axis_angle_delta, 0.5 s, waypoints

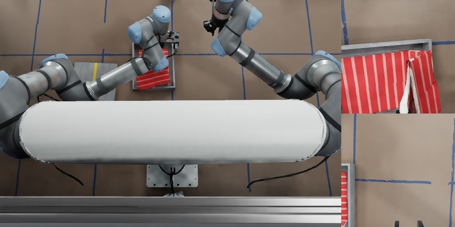R 568 -214 302, -1 0 -100, 3 -100 0, 27. L 498 80 183, -20 14 -97, -98 4 21, 12. Camera -155 -6 1602, 25 1 -97, -1 -100 -1

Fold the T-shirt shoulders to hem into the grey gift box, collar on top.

right position: 0.0 0.1 0.0; rotation: -0.72 -0.45 0.53 0.6; gripper: 2.7
left position: 3.1 0.0 -2.8; rotation: -0.08 0.81 -0.57 2.9; gripper: 0.0
